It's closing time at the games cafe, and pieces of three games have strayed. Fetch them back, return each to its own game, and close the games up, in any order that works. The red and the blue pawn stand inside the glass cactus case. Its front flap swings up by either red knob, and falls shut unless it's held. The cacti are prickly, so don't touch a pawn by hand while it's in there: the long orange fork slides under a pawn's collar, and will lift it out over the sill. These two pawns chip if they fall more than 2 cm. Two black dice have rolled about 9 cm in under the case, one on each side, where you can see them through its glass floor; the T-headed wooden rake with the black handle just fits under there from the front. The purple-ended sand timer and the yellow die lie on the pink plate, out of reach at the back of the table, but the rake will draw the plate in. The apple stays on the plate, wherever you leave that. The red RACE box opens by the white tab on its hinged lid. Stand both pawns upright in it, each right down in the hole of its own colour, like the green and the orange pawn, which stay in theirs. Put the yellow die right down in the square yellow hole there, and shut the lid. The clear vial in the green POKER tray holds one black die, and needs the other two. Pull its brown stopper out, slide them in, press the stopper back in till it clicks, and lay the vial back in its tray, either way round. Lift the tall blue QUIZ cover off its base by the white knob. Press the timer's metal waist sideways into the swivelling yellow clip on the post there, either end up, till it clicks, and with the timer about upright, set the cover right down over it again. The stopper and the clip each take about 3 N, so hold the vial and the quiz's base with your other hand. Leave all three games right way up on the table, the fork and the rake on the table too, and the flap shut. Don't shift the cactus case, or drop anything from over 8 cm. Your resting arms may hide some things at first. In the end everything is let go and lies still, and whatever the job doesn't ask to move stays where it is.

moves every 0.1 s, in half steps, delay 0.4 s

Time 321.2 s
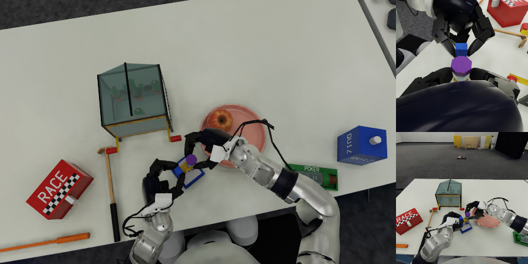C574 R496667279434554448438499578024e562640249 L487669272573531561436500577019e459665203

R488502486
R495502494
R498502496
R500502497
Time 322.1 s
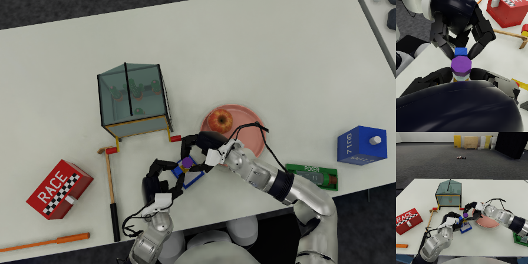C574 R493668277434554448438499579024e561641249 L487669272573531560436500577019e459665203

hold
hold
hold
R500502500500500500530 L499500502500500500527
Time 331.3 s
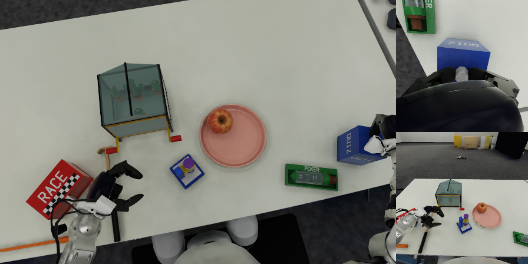C574 R614660291500600501507499600017e586622230 L462662262586551511488499599036e433642194

hold
hold
hold
R491476506500496500490
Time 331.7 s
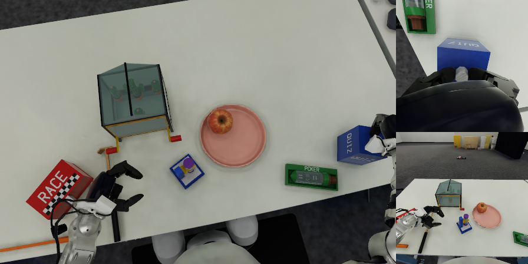C574 R614660291499600501507499600017e586622230 L462662262586551511488499599036e433642194

R482452511500492500490
R461456523501484498490
R446472532501478498490
R437484538500476500490
R433486540500474500490
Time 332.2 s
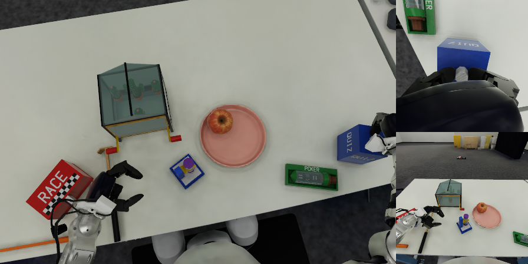C574 R613657292499600501506499600017e586621231 L462662262586551511488499599036e433642194

R429490539500474500490
R429490539500474500490
R454492526500482500490
R451490516498484499490
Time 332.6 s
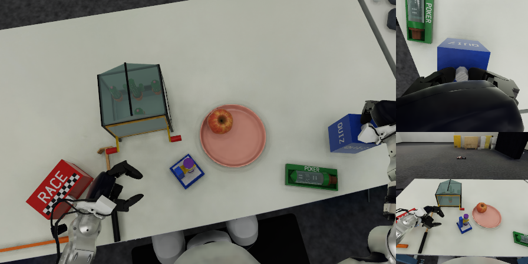C574 R604652298499600502493498600017e585620233 L462662262586551511488499599036e433642194

R442488512500484497490
R421482519501480498490
R426482510503484500490
R434482499503490500490
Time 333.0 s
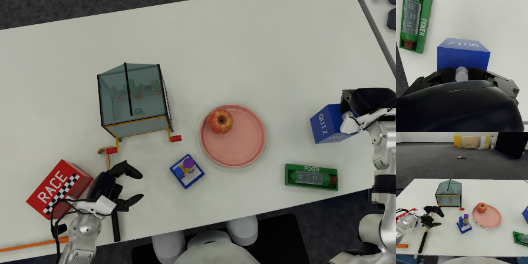C574 R593650304499600502480498598017e582620237 L462662262586551511488499599036e433642194

R437482491503492500490
R438480489502494501490
R439480488
R440478483
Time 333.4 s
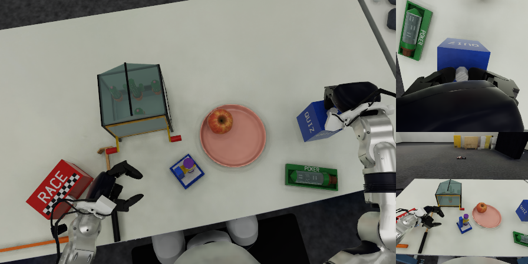C574 R582648305501600501471499596017e582620238 L462662262586551511488499599036e433642194

R440476483503496502490
R440474483505496504490
R433472480506496502490
R427470478506496502490
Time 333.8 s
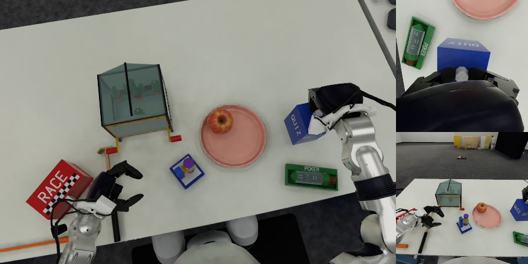C574 R571646303501600500468500595017e582619237 L462662262586551511488499599036e433642194

R422470477506496502490
R422472477504496501490
R423474476
R426476475504496501490
